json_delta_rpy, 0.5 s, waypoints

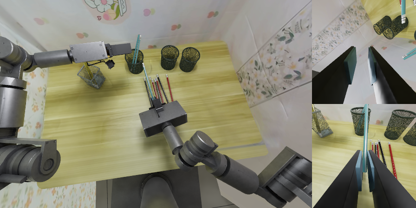R 434 14 97, 78 25 -58, 32 -95 2, 7. L 563 106 260, 30 -94 -16, 54 31 -78, 19. Camera 251 28 640, 30 -4 -95, -2 -100 3

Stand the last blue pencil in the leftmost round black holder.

{"right": {"position": {"x": 23.4, "y": 7.8, "z": 69.3}, "rotation": {"roll": 5.7, "pitch": -19.3, "yaw": 4.5}, "grip": 0.00}, "left": {"position": {"x": -0.1, "y": 0.0, "z": -0.1}}}
